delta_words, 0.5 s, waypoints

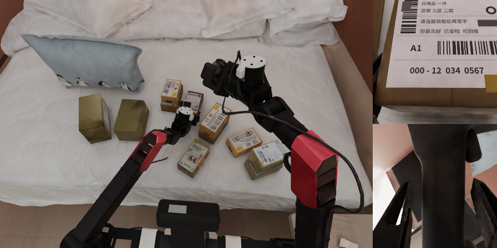R 82 489 499, -45 27 85, -41 79 -47, 44. L 4 888 614, 25 45 86, 96 -1 -28, 85. Camera 919, -2 85 52, 100 2 0

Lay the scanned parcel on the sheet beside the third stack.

R right 0 close 44 L left 1 away 1 tipleft 1 open 16
